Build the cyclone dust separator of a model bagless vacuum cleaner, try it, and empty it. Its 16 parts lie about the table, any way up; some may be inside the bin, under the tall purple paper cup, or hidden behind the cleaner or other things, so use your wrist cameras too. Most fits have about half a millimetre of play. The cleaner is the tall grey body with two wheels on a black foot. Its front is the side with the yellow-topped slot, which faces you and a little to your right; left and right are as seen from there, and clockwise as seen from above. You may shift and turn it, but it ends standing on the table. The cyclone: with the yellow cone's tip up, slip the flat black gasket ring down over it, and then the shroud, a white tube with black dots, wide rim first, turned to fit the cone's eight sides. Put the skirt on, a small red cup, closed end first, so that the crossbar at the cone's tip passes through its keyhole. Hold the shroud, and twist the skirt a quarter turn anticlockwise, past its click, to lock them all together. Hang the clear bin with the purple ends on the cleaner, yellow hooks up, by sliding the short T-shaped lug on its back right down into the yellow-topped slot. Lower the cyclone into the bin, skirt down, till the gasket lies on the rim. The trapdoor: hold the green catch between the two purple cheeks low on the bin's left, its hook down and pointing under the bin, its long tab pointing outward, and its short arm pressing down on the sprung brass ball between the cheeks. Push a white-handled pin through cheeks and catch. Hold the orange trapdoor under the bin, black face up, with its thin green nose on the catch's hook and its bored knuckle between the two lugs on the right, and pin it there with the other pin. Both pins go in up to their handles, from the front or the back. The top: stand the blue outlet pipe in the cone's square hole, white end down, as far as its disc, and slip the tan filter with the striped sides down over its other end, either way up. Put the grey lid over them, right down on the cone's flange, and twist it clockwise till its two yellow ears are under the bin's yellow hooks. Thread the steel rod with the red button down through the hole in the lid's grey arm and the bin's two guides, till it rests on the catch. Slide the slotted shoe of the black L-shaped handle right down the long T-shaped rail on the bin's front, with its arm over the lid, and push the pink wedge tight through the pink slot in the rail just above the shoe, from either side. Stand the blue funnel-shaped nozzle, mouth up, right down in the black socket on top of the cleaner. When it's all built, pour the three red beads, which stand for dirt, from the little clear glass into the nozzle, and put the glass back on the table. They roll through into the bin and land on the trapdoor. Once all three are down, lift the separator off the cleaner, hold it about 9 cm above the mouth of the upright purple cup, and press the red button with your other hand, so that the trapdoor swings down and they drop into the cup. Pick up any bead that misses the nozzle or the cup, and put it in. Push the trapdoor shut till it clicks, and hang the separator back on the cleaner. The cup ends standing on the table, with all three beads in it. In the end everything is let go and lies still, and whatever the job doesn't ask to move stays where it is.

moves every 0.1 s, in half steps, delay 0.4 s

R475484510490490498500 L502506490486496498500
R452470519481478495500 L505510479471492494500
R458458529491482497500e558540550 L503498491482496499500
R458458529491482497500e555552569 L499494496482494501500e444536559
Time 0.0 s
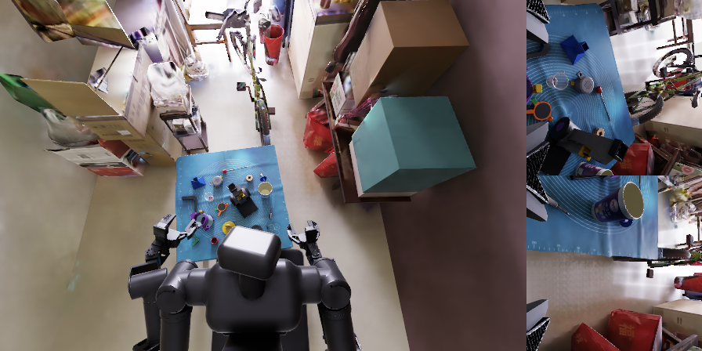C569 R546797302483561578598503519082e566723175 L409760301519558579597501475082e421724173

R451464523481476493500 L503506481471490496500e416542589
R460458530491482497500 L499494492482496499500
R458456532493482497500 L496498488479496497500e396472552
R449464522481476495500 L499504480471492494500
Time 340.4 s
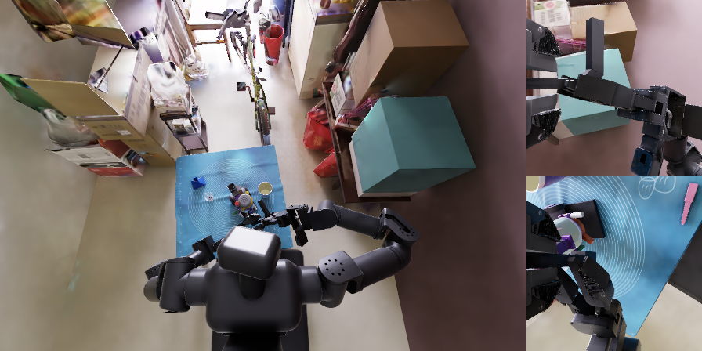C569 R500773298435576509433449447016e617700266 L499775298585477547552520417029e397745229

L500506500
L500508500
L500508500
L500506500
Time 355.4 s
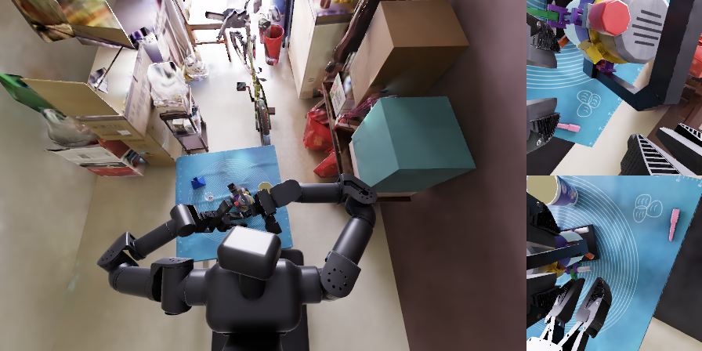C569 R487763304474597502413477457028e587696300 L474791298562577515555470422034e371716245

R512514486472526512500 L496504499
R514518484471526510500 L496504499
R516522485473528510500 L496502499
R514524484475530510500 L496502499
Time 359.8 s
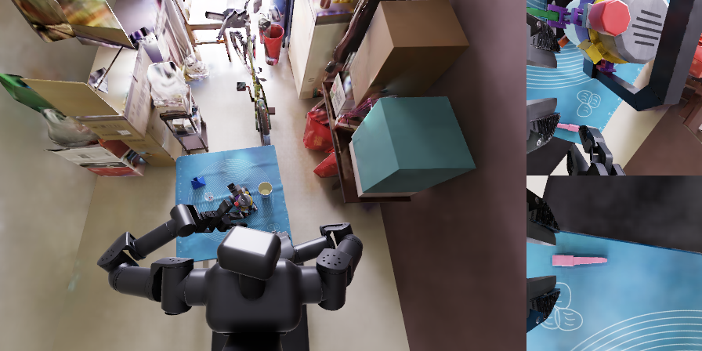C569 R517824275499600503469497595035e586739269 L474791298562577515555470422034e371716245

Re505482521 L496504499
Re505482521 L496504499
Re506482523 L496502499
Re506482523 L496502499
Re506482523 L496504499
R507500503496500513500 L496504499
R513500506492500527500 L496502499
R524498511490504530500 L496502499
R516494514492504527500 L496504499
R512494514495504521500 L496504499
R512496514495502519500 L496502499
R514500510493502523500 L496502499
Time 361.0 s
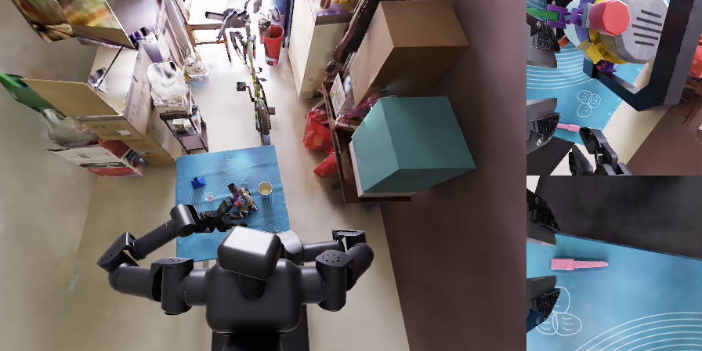C569 R519825274487599497468498595035e596735261 L474791298562577515555470422034e371716245

R516502514495502519500 L496504499
R514506512495502521500 L496504499
R505508509492502527500 L496502499
R515510508494502515500 L496502499
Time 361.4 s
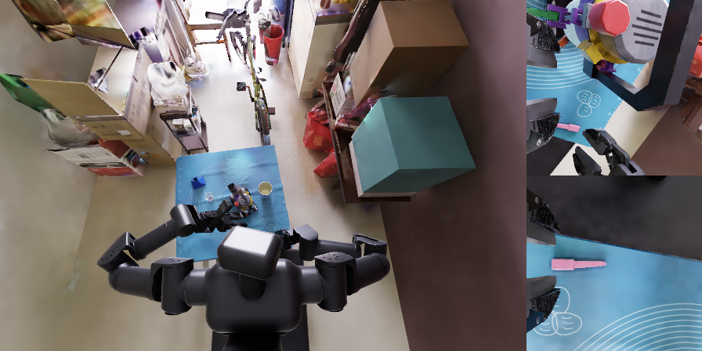C569 R520824274470595492470499595035e608727253 L474791298562577515555470422034e371716245

R512506510 L496504499
L496504499
L496502499
L496502499
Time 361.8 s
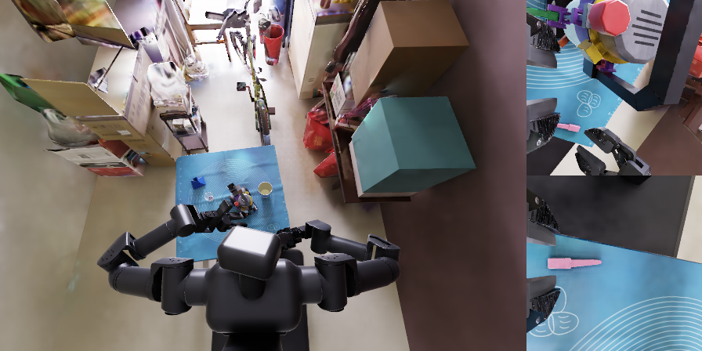C569 R522825275454588487471499596035e613720250 L474791298562577515555470422034e371716245

L496504499
L496504499
L496502499
L496502499
L496504499
L496504499
L496502499
L496502499
R494514499 L496504499
R485526496 L496504499
R489520496 L496502499
R491518493 L496502499
R491522495 L496504499
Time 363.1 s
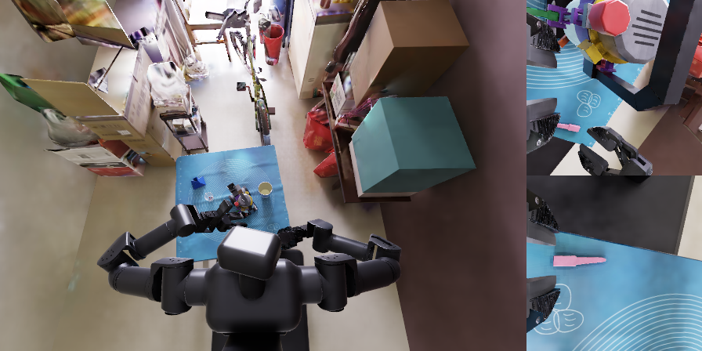C569 R522825276453588487472499596035e614720250 L474791298562577515555470422034e371716245

R489522494 L496504499
R495514497 L496502499
R495512497 L496502499
R493514497 L496504499
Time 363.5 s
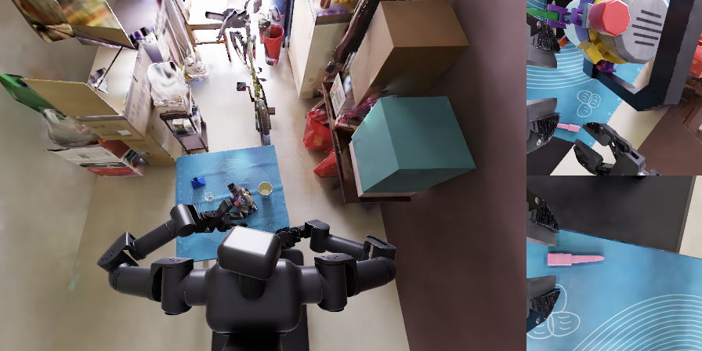C569 R520829276453587487472499596035e611724250 L474791298562577515555470422034e371716245

R493512495 L496504499
R495510497 L496502499
R495512497 L496502499
R495510497 L496504499
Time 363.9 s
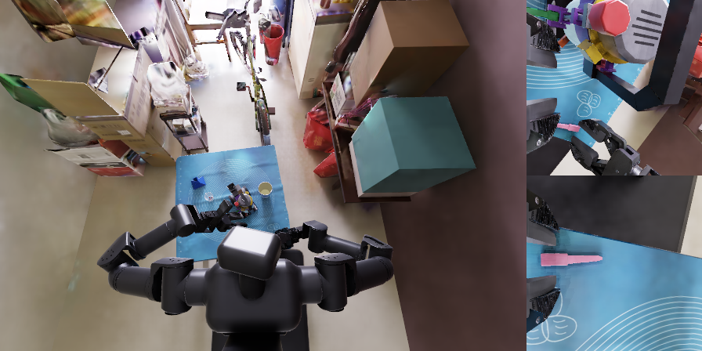C569 R518832275453588487472499596035e610726250 L474791298562577515555470422034e371716245

R497504496 L496504499
L496502499
R500502498502500500464 L496502499
R500502498502500500464 L496504499
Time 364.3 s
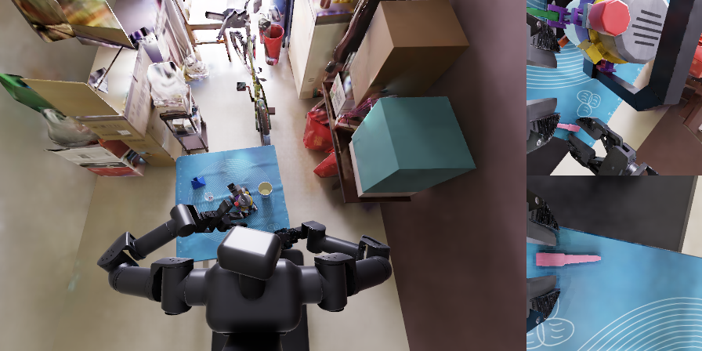C569 R517834275453588487472499596035e608727250 L474791298562577515555470422034e371716245

R499500496500500500473 L496504499
R502500498500500500486 L496502499
R502500498500500500486 L496502499
R502500498500500500486 L496504499
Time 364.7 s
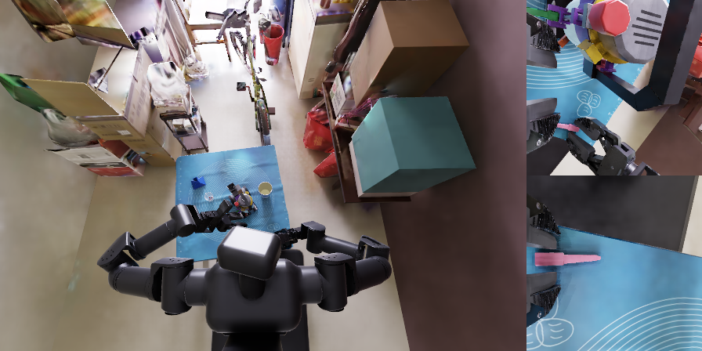C569 R517835275453588488472499596020e608728250 L474791298562577515555470422034e371716245

R500500498 L496504499
R500502498 L496502499
L496502499
L496504499
L496504499
L496502499
L496502499
L496504499
L496504499
L496502499
L496502499
L496504499
L496504499
R502490500 L496474501
R502480500 L498444502
R500474500 L498426510
R497472505 L498426510
R499470504 L498428512
R499470506 L498428512
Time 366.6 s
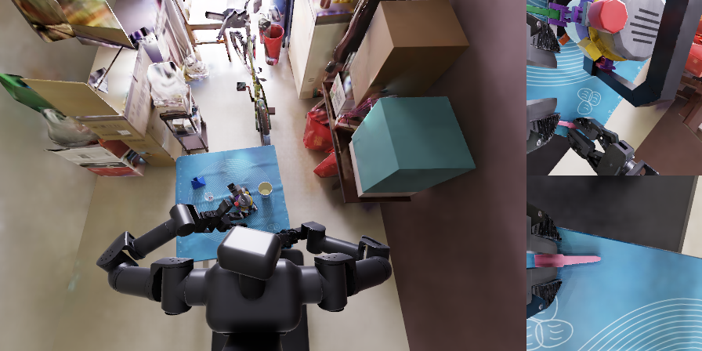C569 R517834275453588487472499596014e609727250 L474787298562577514556469423034e371715246

R499470508509498503490 L498428512
R498470510513498506490 L498428514e504496524
R497472507513496508490 L498426514e506498527
R496472511518496510490 L500426516504506499500
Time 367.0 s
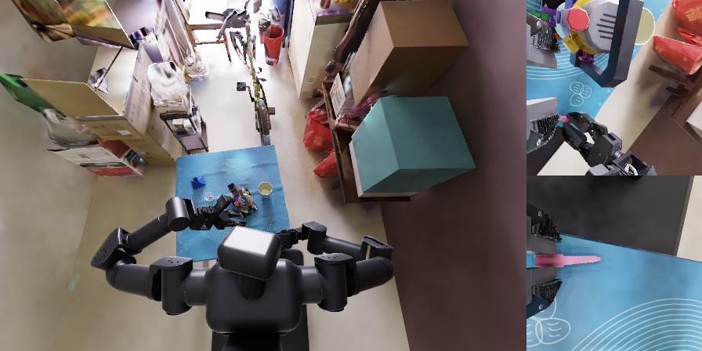C569 R517829274453588487472499596014e610725250 L475772299562577514556469423034e370711249

R496470517524496511490 L501426518504510499500
R496470515522494511490 L501430518504510499500
R494466525526494512490 L501434518508522497500
R492460540533494515490 L500438516510534497500
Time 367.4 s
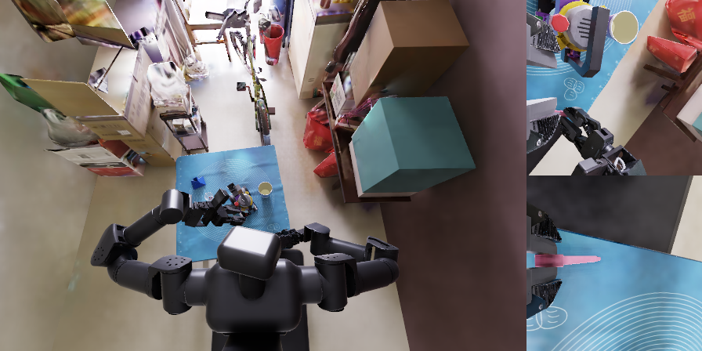C569 R517824276450586494470489595014e613721248 L475758301562577514555469422034e371710255

R490456544533492517490 L500440524510534497500e522488553
R491456550533492517490 L502444524510534497500e521486547
R493458562533494515490 L497454523512534496500
R490458568535494515490 L501458520512534496500
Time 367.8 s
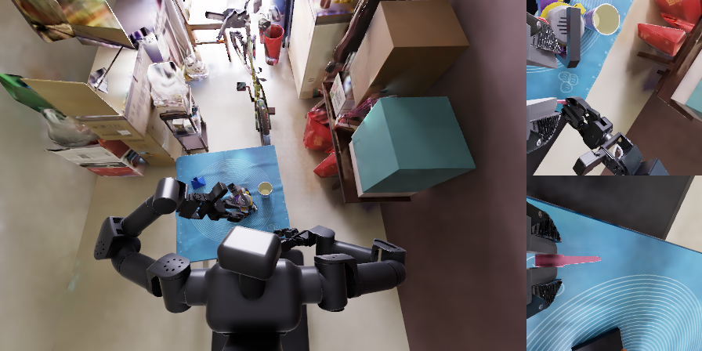C569 R516818281442581509469468590014e617716246 L476744303565575507543471414034e373707263

R488458570535494515490 L501466518510534497500
R490462568532494513490 L500472516510534497500e483444507
R493474550522496509490 L496488511506520501500e484454500
R491472548522496511490 L496490511504520501500
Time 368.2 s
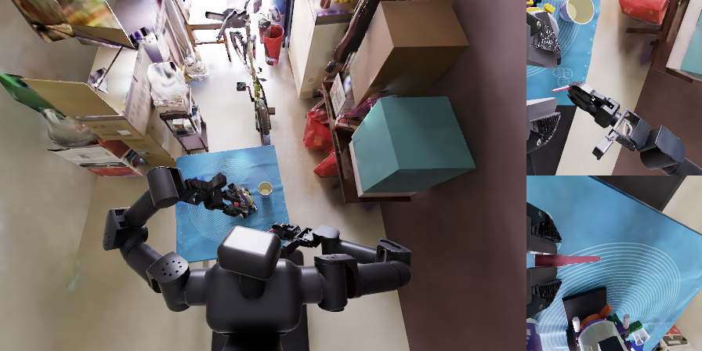C569 R513809291432569524470444577014e619712246 L476734306568573493518475405034e378706272

R485464559530494514490 L498484512506530497500
R491476548522496509490 L498492512506518499500
R491476546522496509490 L499494510504518499500
R484466557530494514490 L501486510505530495500
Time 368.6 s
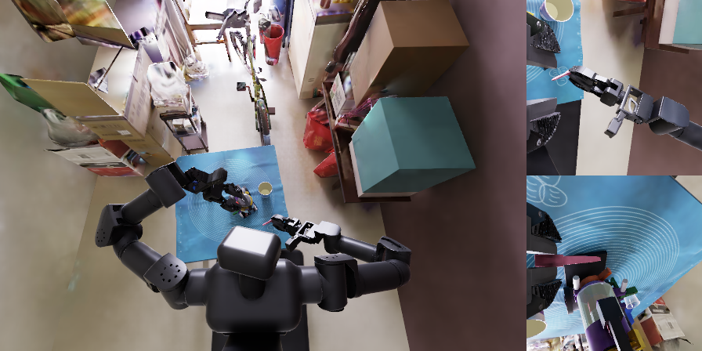C569 R511803302425557534474427564014e618713248 L477728309568571483496480402034e376699274

R481464561535494517490 L500488516507534495500
R482470557535494515490 L500492514508534497500
R481476547533494515490 L502498514508534497500
R480476543533496515490 L504502514507534495500
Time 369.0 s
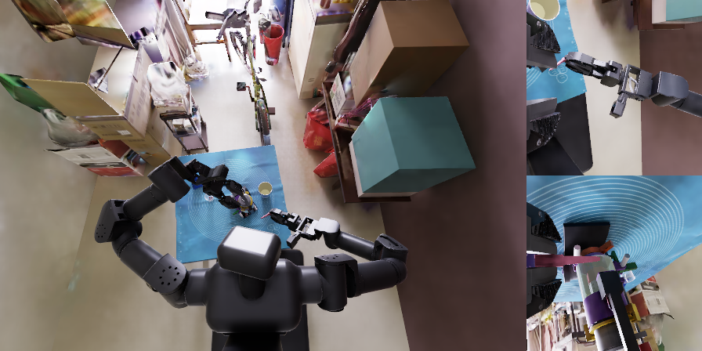C569 R508797311419543540479415548014e616716250 L477725310565571473477484404034e378697277

R484484531528496512490 L504508512505534495500
R485488520524496511490 L501512510506534497500
R488492512522496509490 L501520510508534497500
R487492508519496507490 L503524510507536495500
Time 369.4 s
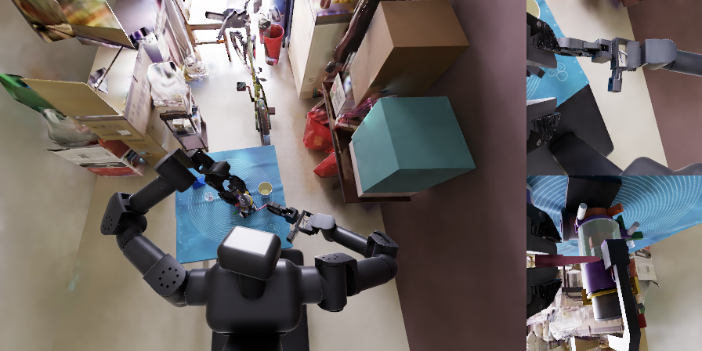C569 R503791321413522544489404525014e612722253 L477723312559570461452491413034e382697282

R491496505515498506490 L505544507505534495500e526502522
R491496505513498506490 L507560505505532495500e525502521
R490496501511498504490 L503570504502518500500
R490496499507500503490 L504574501500506502500
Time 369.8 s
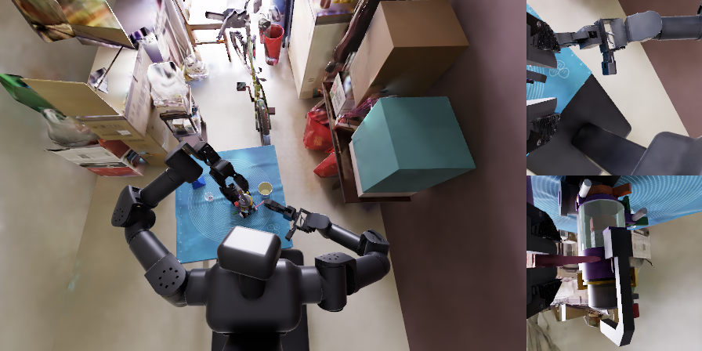C569 R500789324410507544496400508014e607727255 L478726314549571450431498428034e387699287

R490496498504500501490 L504576499
R493498497 L504576497e504512497
R498498500 L503576495e502508500
R498496500 L499566496
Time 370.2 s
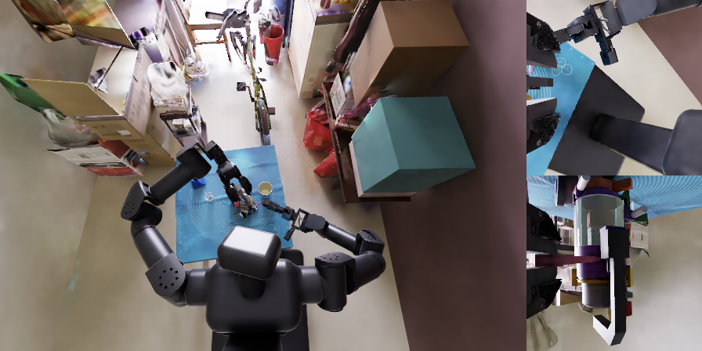C569 R498788324410500543500400499014e604730256 L479737315541572445418502442034e392701290

R498496500 L498556498
R498496500 L502548498
R498496500 L502540498
R498496500 L502522498e501492504
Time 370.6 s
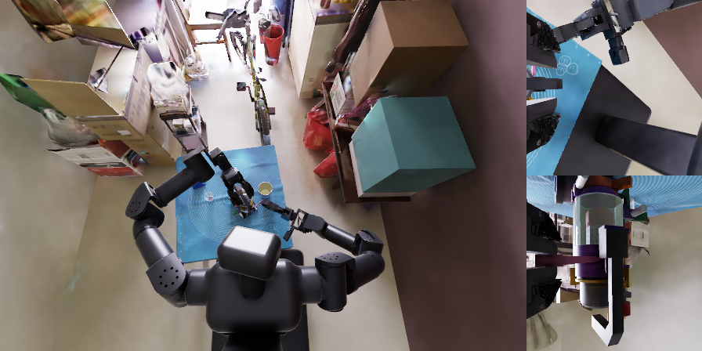C569 R497788323410499543500400498014e604731256 L480752315541572445418502443034e393705290

R498496500 L500518498e499486506
L496518501
L496520501
L498516500
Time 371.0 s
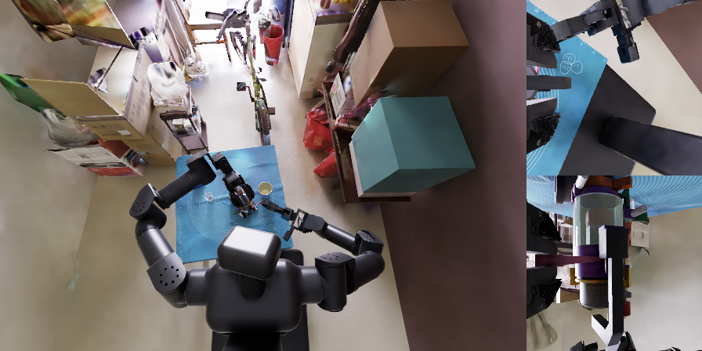C569 R497788323410499543500400498014e604731256 L480760314541572444418502443034e394707290

L500514500
L500514500
L500514500e503490506
L500514500e503488508
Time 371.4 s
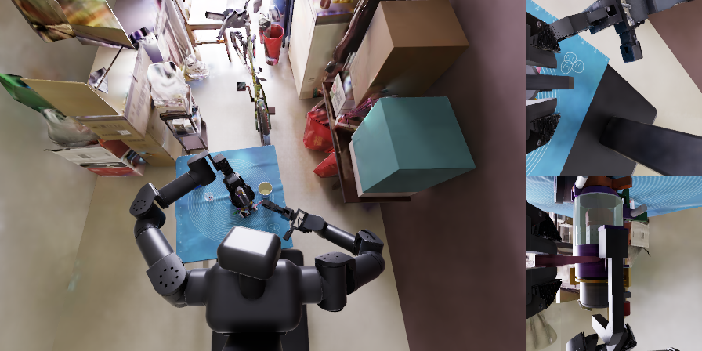C569 R497788323410499543500400498014e604731256 L480763314541572444418502443034e394706290

L498510500
L500506500
hold
hold
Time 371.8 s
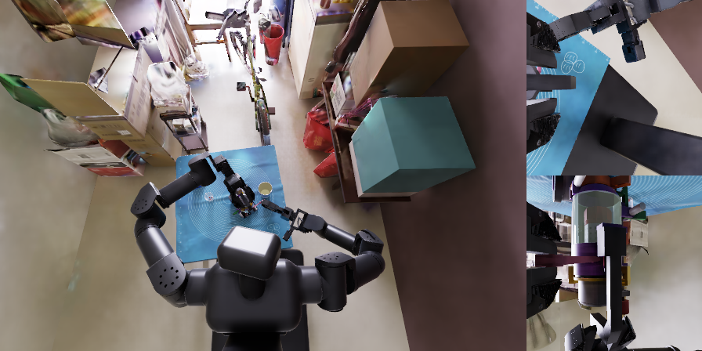C569 R497788323409499542500400498014e604731256 L481766314541572444418502442034e395706290

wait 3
L507512493
L512520486
L511522480
L510518484
L508514487498502498500
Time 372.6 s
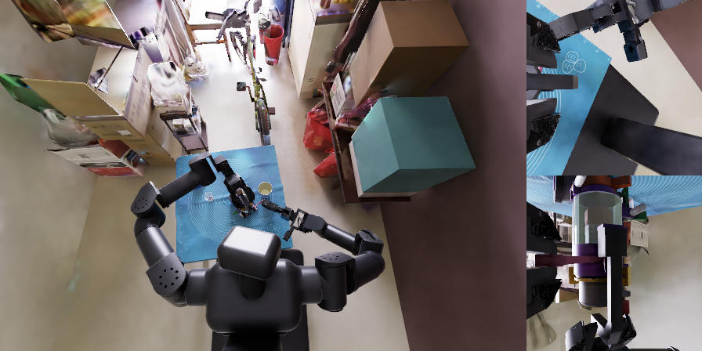C569 R497788323409499542500400498014e604731256 L481767314541572444419502442034e395706291

L506510489
L505510493
L503506495
L503506495
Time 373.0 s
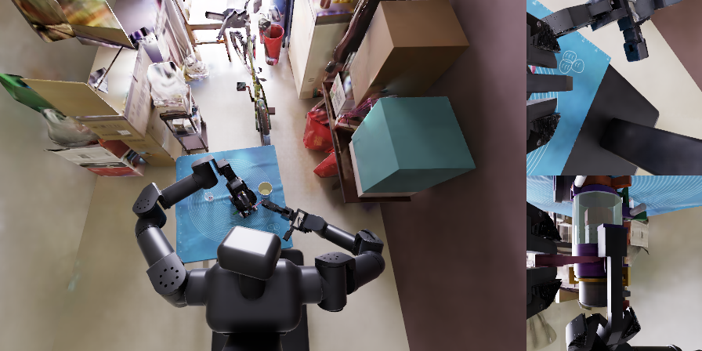C569 R497788323409499542500400498014e604731256 L483771311541572444418502442034e395707290

L503506493
L505508491
L503508493
L501504496
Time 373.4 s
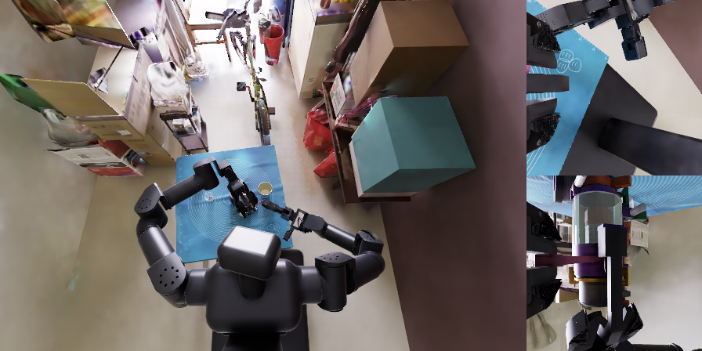C569 R497788323409499542500400498014e604731256 L484772310542571443418502442034e396708290

Le498492502
L500500500500500502465
L498498500500500502465
L500502498500500500471
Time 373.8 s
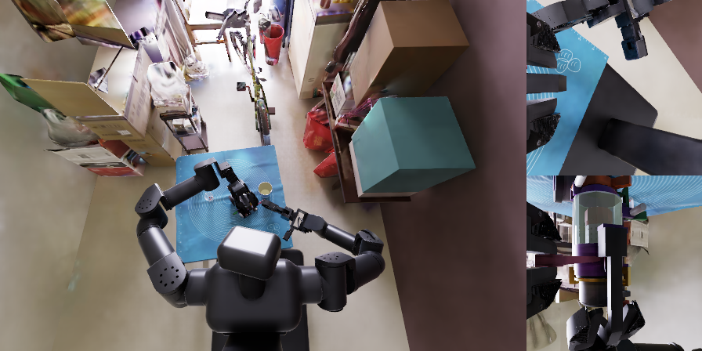C569 R497788323409499542500400498014e604731256 L485774309542571443418502443034e396709290

L499504496500500500474
L497504496500500500474
L497504496498500500474
L497506496
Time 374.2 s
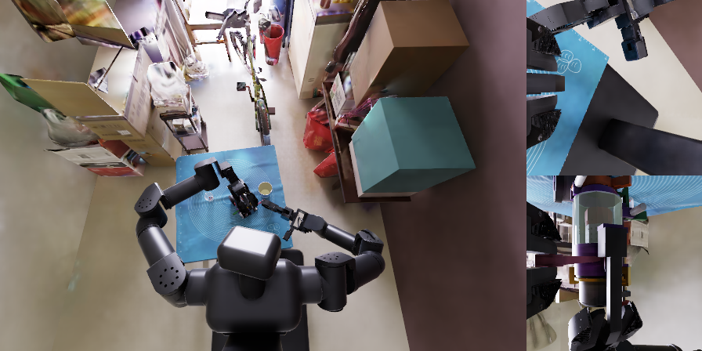C569 R497788323409499542500400498014e604731256 L485773309541572444418502442027e396708291

L497506496
L497506496
L497506496
L497506496
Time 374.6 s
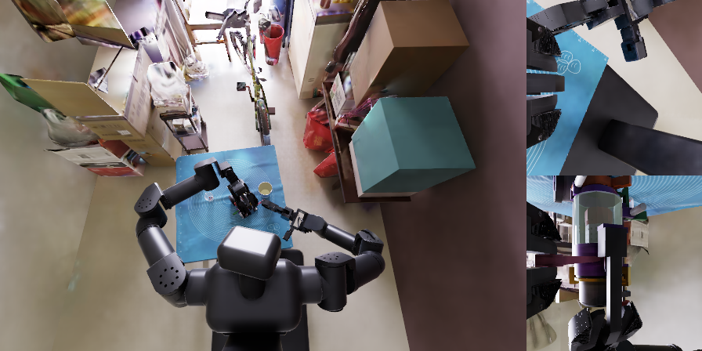C569 R497788323409499542500400498014e604731256 L485773309542571444418503442026e396708291

L497506494
L497506494
L497506496
L497506496
L497506494
L497506494
L497506496
L497506496
L497506494500500502514
L497506494500500502508
L497506496498500502506
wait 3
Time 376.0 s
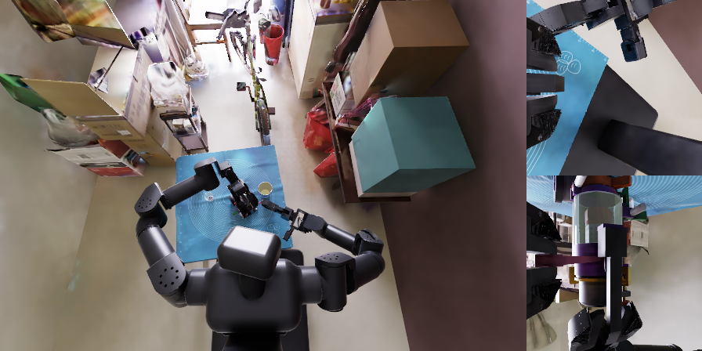C569 R497788323409499542500400498014e604731256 L485773309542571444418503442029e396708291

hold
L491484509
L483470521
L479462533
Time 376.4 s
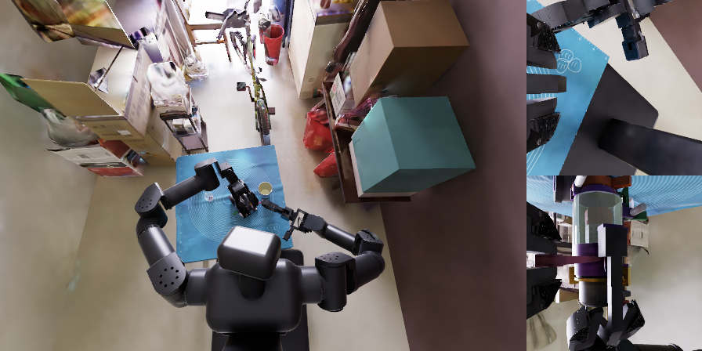C569 R497788323409499542500400498014e604731256 L485774309541572444418502442033e396708291

L479462533
L489476522
L498490510
hold
hold
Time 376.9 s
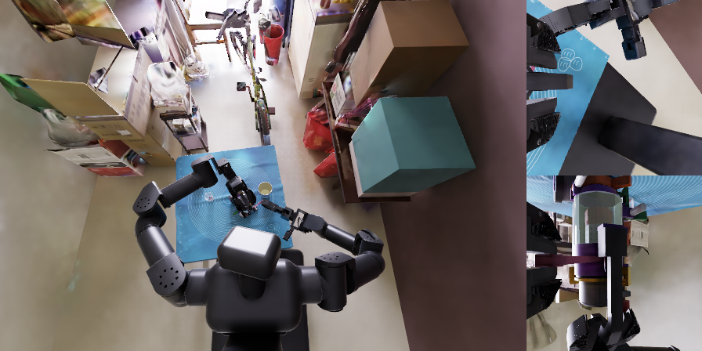C569 R497788323409499542500400498014e604731256 L482769312541571443418501443033e396706291

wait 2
L497494505
L495490507
L495492507502500500467
L499498504502500500467
L498500500500500500475
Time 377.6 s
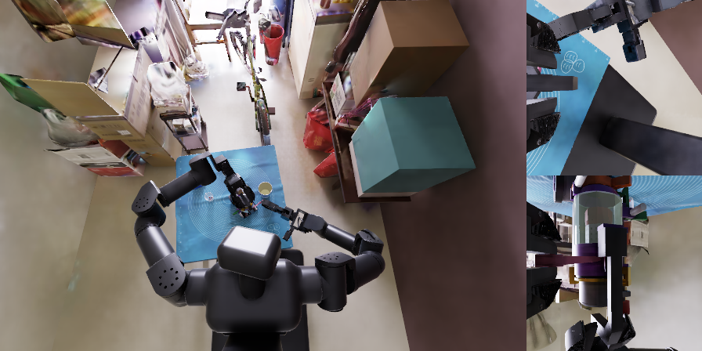C569 R497788323409499542500400498014e604731256 L481767314541571443418501442033e395705292

L500500500500500500485
L500502500500500500485
L500502500500500500485
hold
